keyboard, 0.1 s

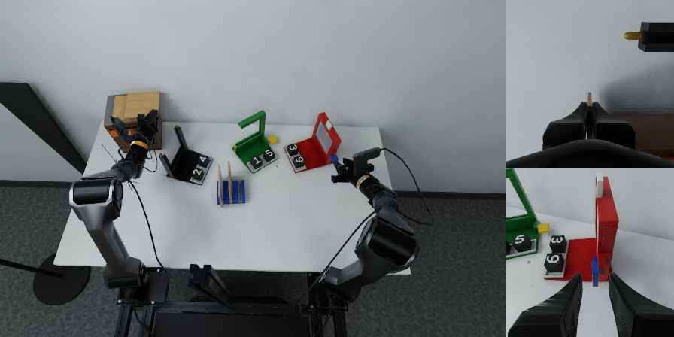R 315 859 480, -27 53 81, 95 0 32, 28. L -337 799 640, 17 2 99, -1 100 -2, 5. Camera 1001, 1 88 47, 100 -1 0

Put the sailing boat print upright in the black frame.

L> d5 r7 s5 i1 e1 j5 x5
